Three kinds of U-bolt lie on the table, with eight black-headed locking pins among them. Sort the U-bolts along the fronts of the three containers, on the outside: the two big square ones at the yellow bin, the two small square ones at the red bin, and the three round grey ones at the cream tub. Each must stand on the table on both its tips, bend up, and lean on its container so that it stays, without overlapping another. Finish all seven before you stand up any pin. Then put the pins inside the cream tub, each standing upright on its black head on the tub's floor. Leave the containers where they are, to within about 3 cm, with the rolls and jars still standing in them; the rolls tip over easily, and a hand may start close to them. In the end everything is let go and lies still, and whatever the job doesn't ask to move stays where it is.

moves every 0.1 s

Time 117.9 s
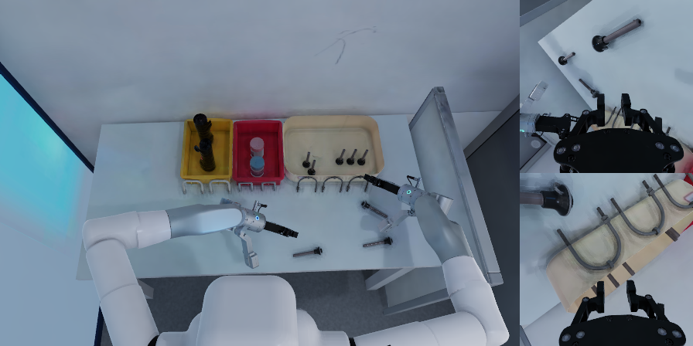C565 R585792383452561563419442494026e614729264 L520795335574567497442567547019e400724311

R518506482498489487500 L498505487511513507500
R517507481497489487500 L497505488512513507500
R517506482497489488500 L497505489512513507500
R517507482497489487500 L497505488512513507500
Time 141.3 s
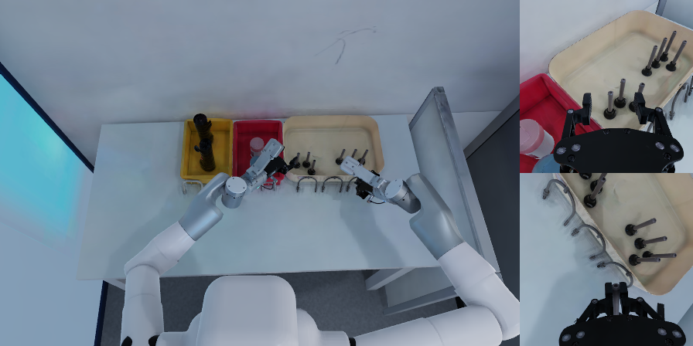C565 R572778375480581555557464574008e615711266 L517777397565535567572500430049e415762300

R500490526508510513492 L496499496
R501491525508509513492 L496499496
R501493525509509513492 L496499496
R501495524509509513492 L496499495
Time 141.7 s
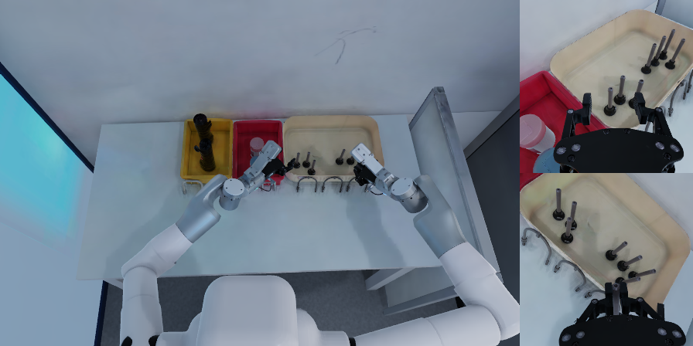C565 R571773385474568568573468560008e615713267 L516776396565535567572500430049e413763299

R501498522508509513492 L496500495
R501500522508509513492 L496500496
R502504521508509513492 L496500496
R502507519508509513492 L496499496
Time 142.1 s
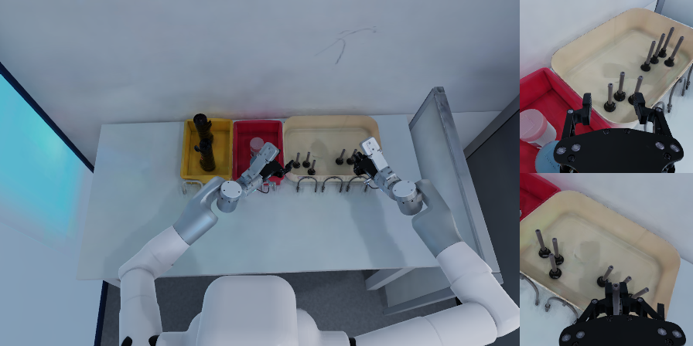C565 R572772395471553580585476546008e614716268 L514776394565535567572500430049e411763298

R502512516508509513492 L496499495
R502516514507509514492 L496499495
R502521511506509514492 L496500495
R503523509506508513492e495521506 L496500496
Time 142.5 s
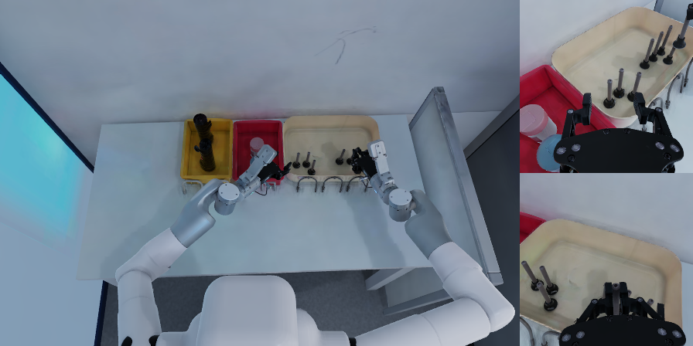C565 R572776401473537589594489533008e613721271 L512776392565535567572500430049e409764296

R501527506506508513492e494523506 L496500496
R502529504505509513492 L496499496
R500533501502505507492 L496499495
R501533500 L496499495
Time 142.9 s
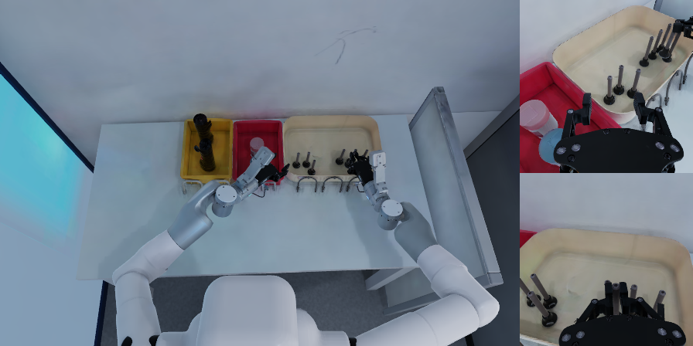C565 R572785402477527593597500524008e611728274 L511776391565535567572500431049e407764295

R501528499 L496499496
R501523499 L496499496
R500516499 L496499496
R501512499 L496499496
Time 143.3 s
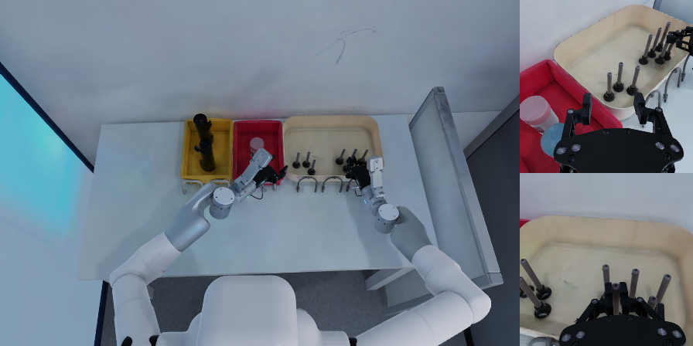C565 R573794402477527593597500524008e609732276 L509775389565535567572500430049e405764294

R500508500 L496499496
R500505500 L497498496
R500503500500500500514 L497498496
R501502500500500500512 L497498496
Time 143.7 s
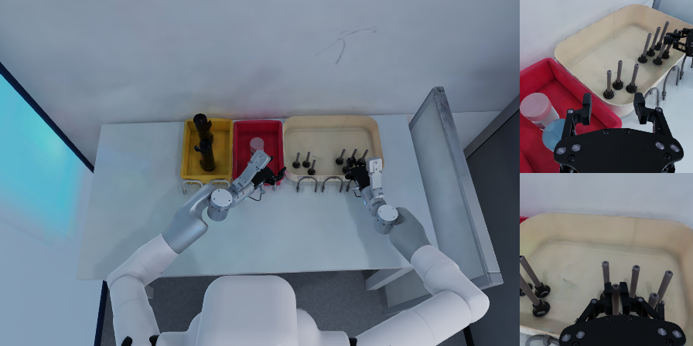C565 R573795402477527593597500524014e608733276 L508775387565535567572500430049e404764293

R502500495499500500510 L497498497
R503498490 L497498497
R504491486 L497497497
R503486485 L498497497
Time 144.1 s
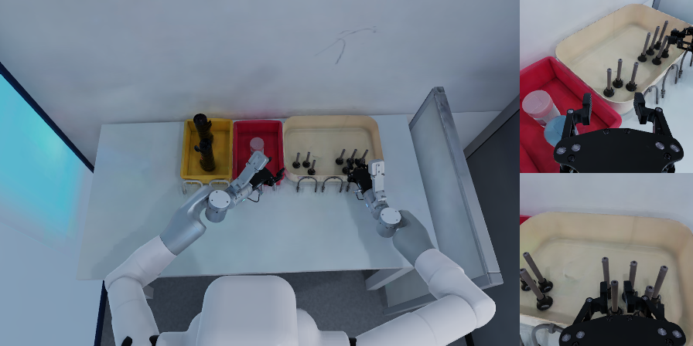C565 R574793398477528593597500524019e610730273 L507774386565535567572500431049e402764292

R502489490 L499497499
R501489495 L500498500
R501488496 L500498500
R502486497 L500498499
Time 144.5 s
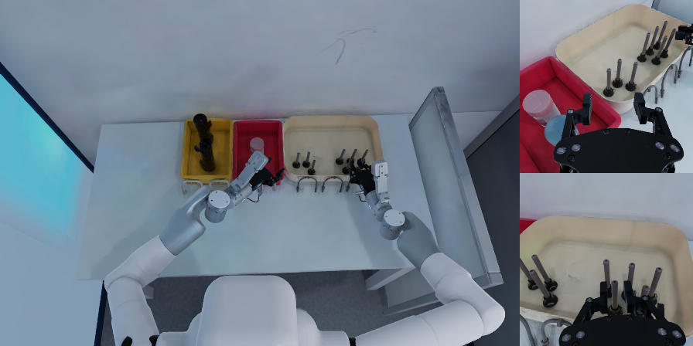C565 R574789396477528593597500524019e612728270 L506774386565535567572500430049e402764292

R501488498 L500497500
R500490498 L499498500
R501491498
R501492498
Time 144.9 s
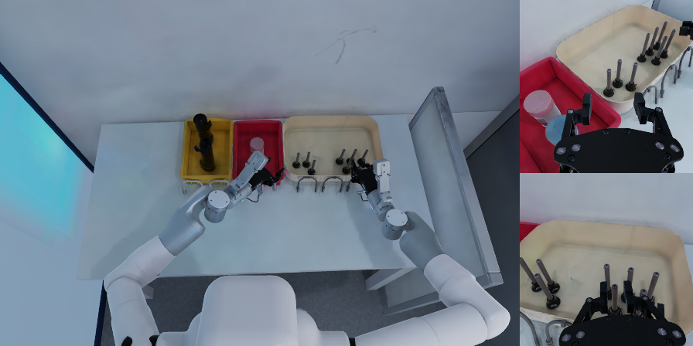C565 R575785395477528593597500524019e613726268 L506773386565535567572500431049e402764292

R501492499 L500498500
R500493499 L500498500
R501496500
hold
